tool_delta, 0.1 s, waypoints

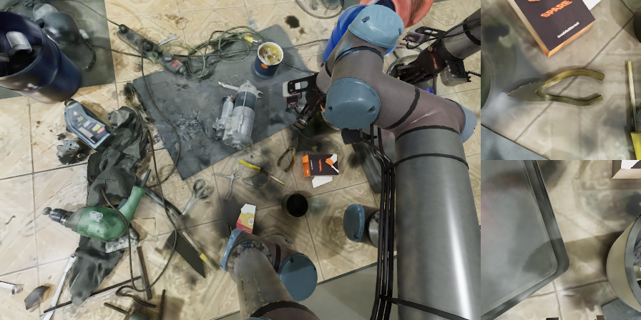R 548 524 363, -4 100 -1, -100 -5 -2, 25. L 244 550 242, -2 99 -11, -55 -11 -83, 25. Camera 781, 11 97 20, 99 -11 0

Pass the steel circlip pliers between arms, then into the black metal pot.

R489550492498501495499 L435600528494507486501
